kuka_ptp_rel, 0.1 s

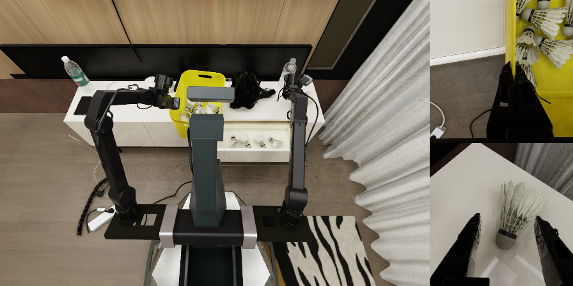R joints -8 135 -128 12 -35 35, 612 -515 66, 52 -69 -50, -80 -60 1, 54. L joints -29 91 -75 13 18 -8, 431 183 180, 56 -13 -82, -15 -99 5, 3. Camera -198 -29 950, 48 1 -88, 2 -100 0

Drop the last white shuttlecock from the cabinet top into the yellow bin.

R: PTP_REL {A1 -0.01, A2 0.39, A3 0.35, A4 -0.82, A5 0.01, A6 0.00}
R: GRIP(54.4)
L: GRIP(0.0)
